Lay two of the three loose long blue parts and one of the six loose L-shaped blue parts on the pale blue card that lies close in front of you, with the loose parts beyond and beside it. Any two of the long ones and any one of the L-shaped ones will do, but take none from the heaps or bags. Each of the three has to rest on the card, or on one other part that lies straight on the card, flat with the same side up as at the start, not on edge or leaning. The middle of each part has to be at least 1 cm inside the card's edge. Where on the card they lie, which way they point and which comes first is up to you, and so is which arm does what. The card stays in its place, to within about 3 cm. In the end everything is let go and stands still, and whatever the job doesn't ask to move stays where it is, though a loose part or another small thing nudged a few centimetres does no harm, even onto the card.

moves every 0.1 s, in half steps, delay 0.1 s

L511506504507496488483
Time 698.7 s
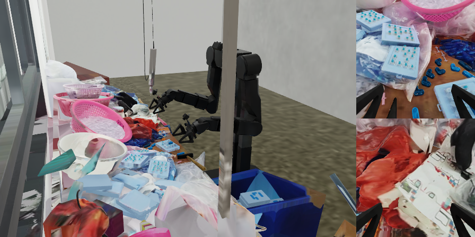C520 R454674763425561475466498594099e555673809 L496676651413537467464500593099e612673685

L521514512513492475483
L518510515513492477474
L511512517513492477483
L505518508513490475474
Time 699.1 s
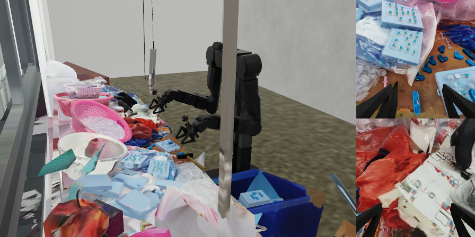C520 R454674763425561475466498594099e555673809 L502681652426558466458499591063e610674687

L498518510515490478484
L497524509515490476475
L499532508517492472483
L500534506515492471492e461500490
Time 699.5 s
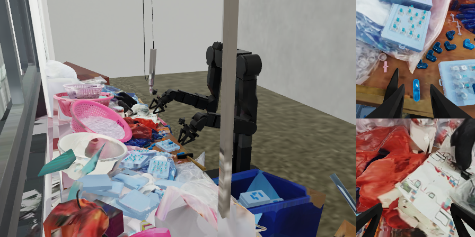C520 R454674763425561475466498594099e555673809 L503686654441574469451497587027e604674688

L499532504514490473500e461500485
L495532507512494474500
L494528504508496478500
L495524507509496482500
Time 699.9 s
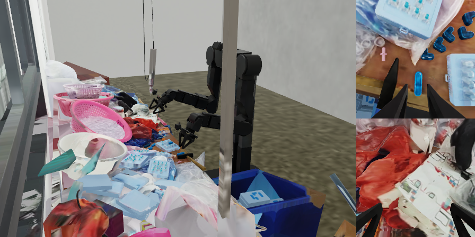C520 R454674763425561475466498594099e555673809 L504692653457586472444499583028e597674686

L495516509506498489500
L494514511
L497516507
L499520508e503498491
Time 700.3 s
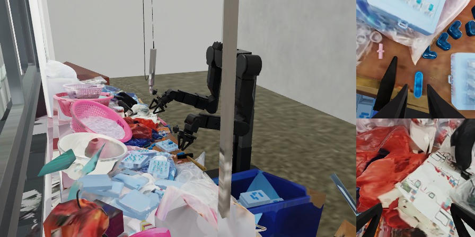C520 R454674763425561475466498594099e555673809 L503694653461588473443499582028e595674686

L500522511e506498489
L501520509
L504514500
L504510500
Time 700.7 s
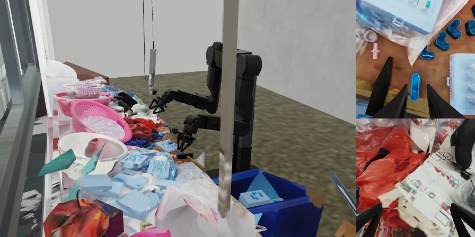C520 R454674763425561475466498594099e555673809 L502696654461588473442499582028e594674685

L504506501
L504506501
L503504499
L504504501
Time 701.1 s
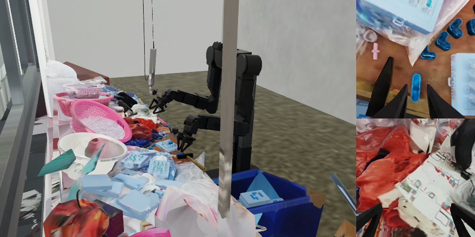C520 R454674763425561475466498594099e555673809 L502696654461588474443499582028e595674684

L502502501
L501502503
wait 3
L506514500500510500500
L509528499500518500500
L514530492497510497500
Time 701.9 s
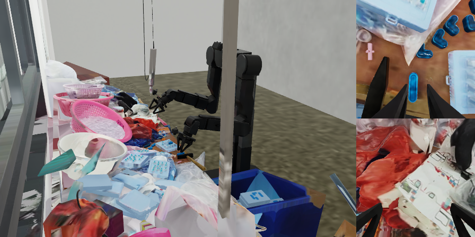C520 R454674763425561475466498594099e555673809 L503698654459588477449499586028e596674683

L508524496
L495510502
L497508503
L497508503
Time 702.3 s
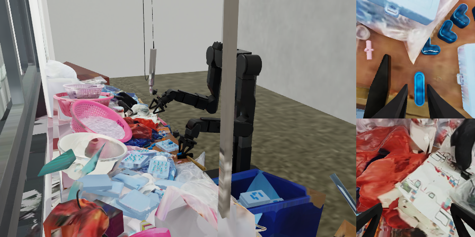C520 R454674763425561475466498594099e555673809 L504701653459588476449500586028e599674682

L497508503
L497508503
L497506503
L497504503501500498495
L497502503501500498495
L497502503501500498491
L494500504500500500491
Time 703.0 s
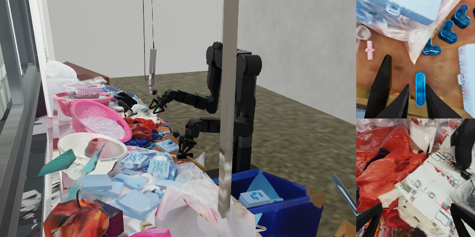C520 R454674763425561475466498594099e555673809 L504701653459588476449500586020e599674681

L494480504500500500491
L494460504502500501493
L490442503499502504494
L485428499498500506495
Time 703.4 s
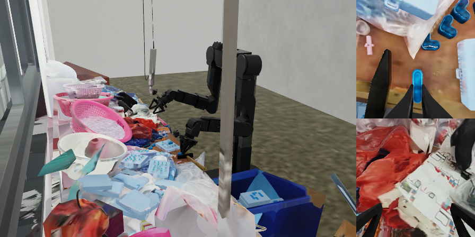C520 R454674763425561475466498594099e555673809 L506698655462590479449499586010e598673681

L483444494495500507495
L485464490495500509495
L494486493497500503506
L496488494
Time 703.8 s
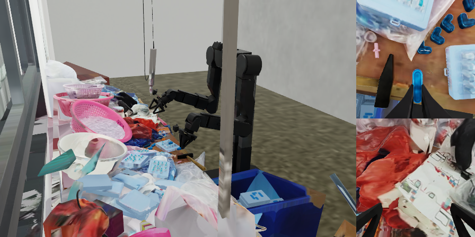C520 R454674763425561475466498594099e555673809 L504692655461590479450499586010e597673681

L496488494
L496488494
L496490494
L495492496
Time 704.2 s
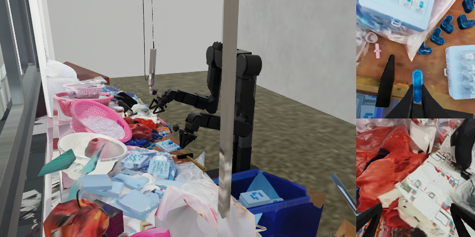C520 R454674763425561475466498594099e555673809 L504692654460589478450499586010e597673680

L497494497
L497496497
hold
hold
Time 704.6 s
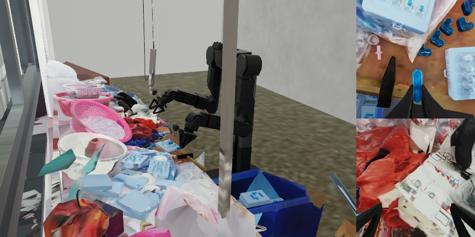C520 R454674763425561475466498594099e555673809 L504691654460589478450499586010e597673679

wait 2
L497500509500516500500
L493500519500532500500
L492500521500538500500
L492502522500540500500
L491502524500540500500
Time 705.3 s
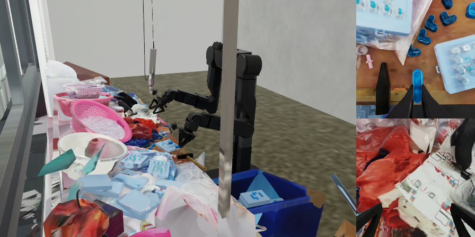C520 R454674763425561475466498594099e555673809 L502690658455589489475500597010e598671672

L492502521500538500500
L492504521501538498500
L492508521501538498500e498474437
L490506522501538498500e493470433
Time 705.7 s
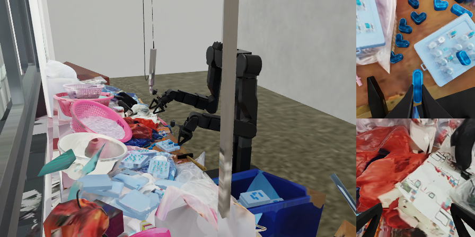C520 R454674763425561475466498594099e555673809 L499690663452588502503499600010e599668663

L494508517497538497500
L492508522501538498500
L493510525501538496500
L493512519500536496500
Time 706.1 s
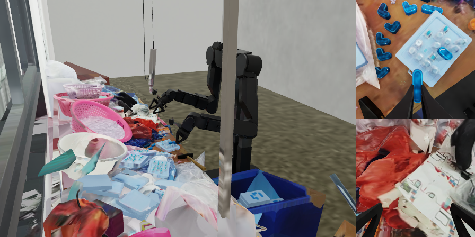C520 R454674763425561475466498594099e555673809 L498690667455588514532501595010e596662652

L493510519501536496500e473464447
L492514521501538496500e470460448
L495518513497540497500
L494522515503536497500
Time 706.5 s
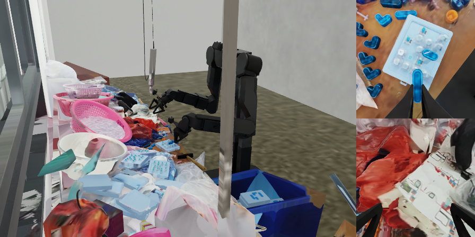C520 R454674763425561475466498594099e555673809 L495690671461588526559503581010e590656643

L500524513502532494500
L502522501500518494500
L500518500501506496500
L503520503
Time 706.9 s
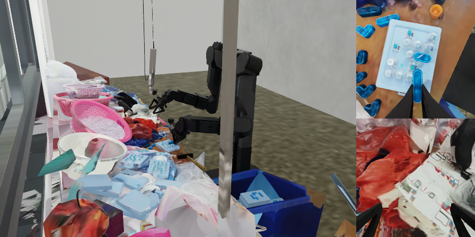C520 R454674763425561475466498594099e555673809 L495693673466589532571502571010e586652640

L505522504
L503524503
L504518506
L505514508
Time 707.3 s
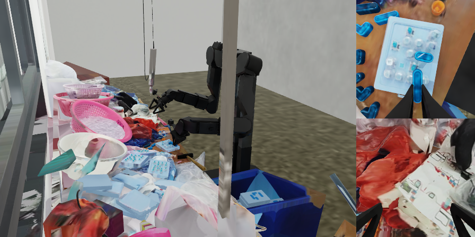C520 R454674763425561475466498594099e555673809 L495695672466589532571502571010e585652640

L505510510
L505510510
L505508510
L505508510
L502506507
L502504507
L502502507502500501521
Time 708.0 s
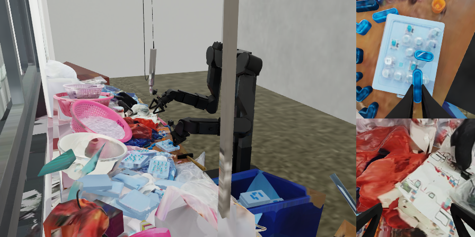C520 R454674763425561475466498594099e555673809 L495696672467589532571501571010e585652640

L500500506502500501521
L502500507502500501513
L500498506
hold
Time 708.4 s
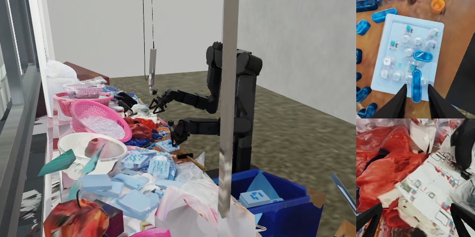C520 R454674763425561475466498594099e555673809 L495696673467589532571501571030e586653640

hold
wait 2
L495474496
L492450493
L461456490494514500514
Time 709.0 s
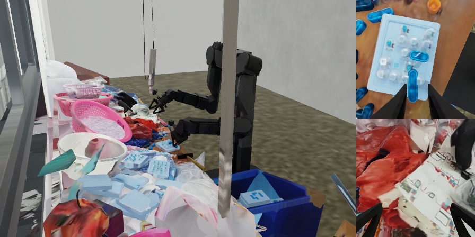C520 R454674763425561475466498594099e555673809 L496694675469589534572498570030e582651640

L432468483485526501514
L413484482482528497508
L421502494484530492500
L453510493490516492500
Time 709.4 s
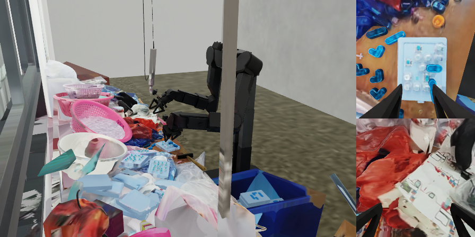C520 R454674763425561475466498594099e555673809 L482689674476592531586505551044e567644639

L450506486489514494500
L444508484484526492500e406438512
L446500491488516491500
L440488490489516496500
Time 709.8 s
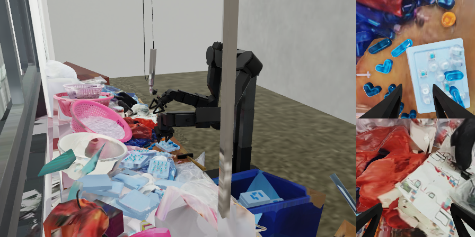C520 R454674763425561475466498594099e555673809 L472689674483595526592506538044e551636642

L450506486487522495500
L458512487488516491500
L459504489489514494500
L470512484489512494500
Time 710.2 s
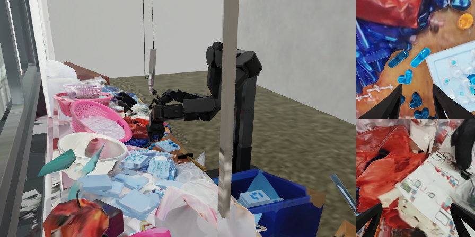C520 R454674763425561475466498594099e555673809 L463691674488597522597507522044e536625648

L480516484489510494500
L485514484489508494500
L487508482491506497500e462454527
L489506483494500498500
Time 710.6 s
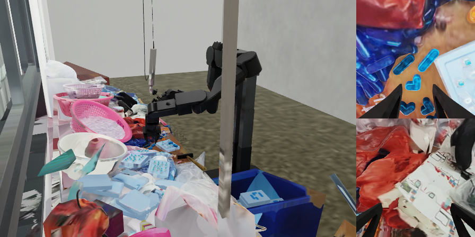C520 R454674763425561475466498594099e555673809 L460695675493598519599504514044e527616653

L497506480
L499512480494498500500
L499512485
L501510492
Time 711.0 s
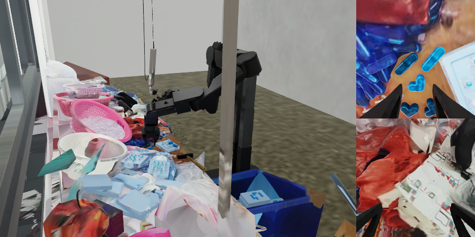C520 R454674763425561475466498594099e555673809 L459696673493598519599504514044e525614656

L499504491
L499502491
L500500489
L500500489
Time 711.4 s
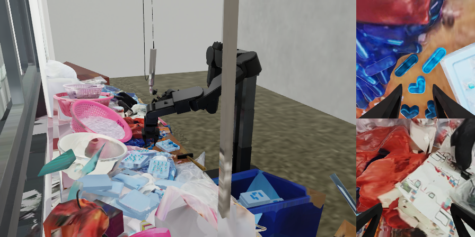C520 R454674763425561475466498594099e555673809 L459697674493598519599504514044e524614656

L500498489
L500498489
L499498491
L501500492
L500500494
L500500494
L501500496
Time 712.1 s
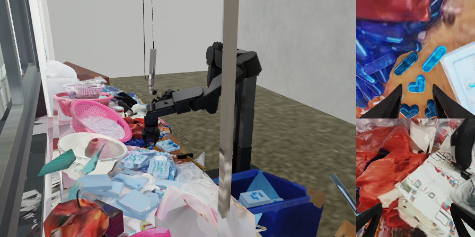C520 R454674763425561475466498594099e555673809 L459697673494598517599504514044e524614656

hold
hold
hold
L498496495
L495494490502496501500
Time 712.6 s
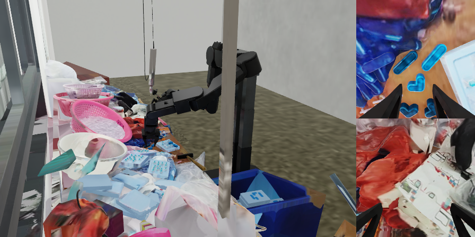C520 R454674763425561475466498594099e555673809 L459697673493598519599504514044e524614656

L497498486
L495502490
L498506495e492492510
L500508494
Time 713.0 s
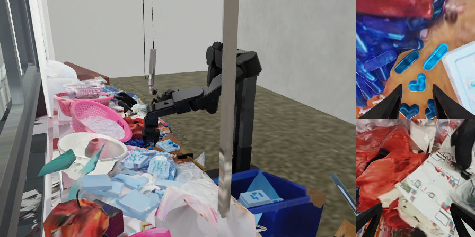C520 R454674763425561475466498594099e555673809 L459698671493598518599504516044e524613656

L499508497
L497510497
L497512501
L496512505
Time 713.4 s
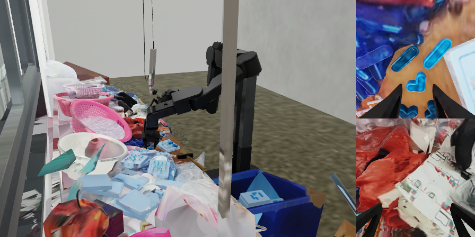C520 R454674763425561475466498594099e555673809 L459700670493598519599504517044e523613658

L498510506
L499508504
L497504503
L497504503
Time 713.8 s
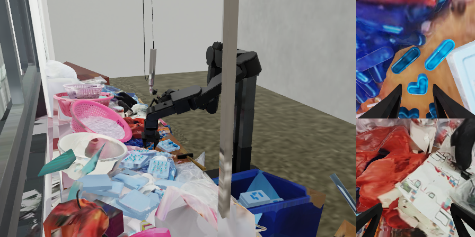C520 R454674763425561475466498594099e555673809 L459701671493598519599504517045e522612659

L497504503
L497502503
L499500504496502499495
L498500506498502499495
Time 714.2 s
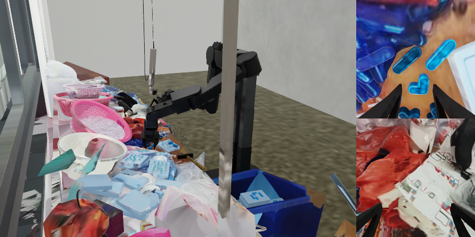C520 R454674763425561475466498594099e555673809 L459701671493598519599504516043e522612660

L498498506498502499491
L499498504498500499491
L499478504500500500491
L498458506502500501491
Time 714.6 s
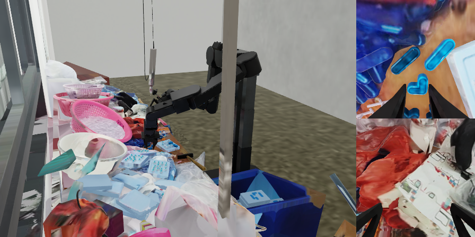C520 R454674763425561475466498594099e555673809 L459700670494599514599503516029e522612659

L497444503505500504491
L496440494503500503491
L495460496505500504491
L491478501505500504492
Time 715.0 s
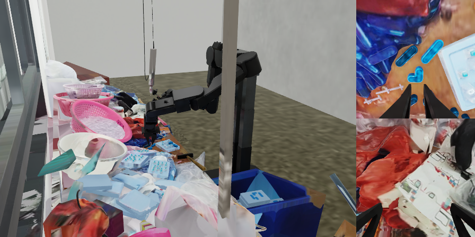C520 R454674763425561475466498594099e555673809 L459692671494599516599503516013e525612654

L496490499504500501494
L496492494501500503495
L496492494499498502495
L498492493
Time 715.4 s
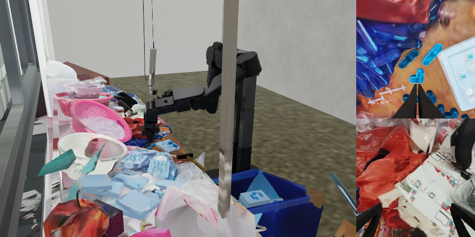C520 R454674763425561475466498594099e555673809 L459692671494599516599504515000e525611653

L497492497
L497494497
L499496497
L501498498500500500506
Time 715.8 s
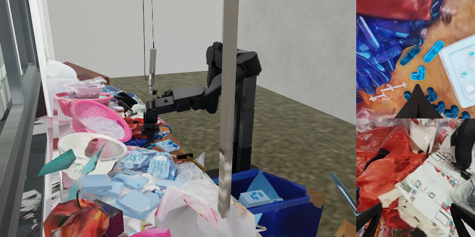C520 R454674763425561475466498594099e555673809 L459691671493598517599504516000e525611653

hold
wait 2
L499510502500500500540
L500516504500500500540
L502526501496500499529
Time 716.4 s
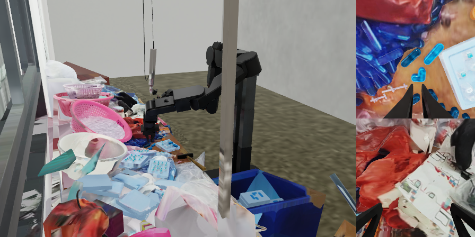C520 R454674763425561475466498594099e555673809 L458691671492598519599505516032e525611653

L505532504497500497509
L505534508
L503532514
L506526513
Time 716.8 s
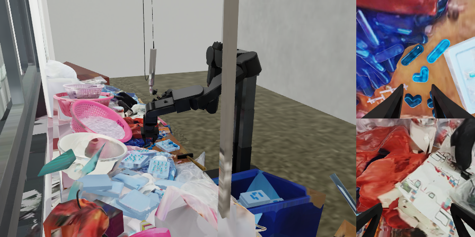C520 R454674763425561475466498594099e555673809 L458694670492598518598505517040e524611655

L507526509
L507528509
L508530512
L508526514
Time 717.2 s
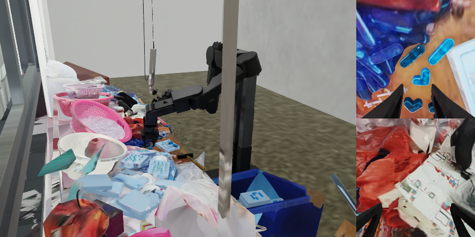C520 R454674763425561475466498594099e555673809 L458697670491598518598505518040e523611657

L508526514
L506526513
L508522512
L508516512
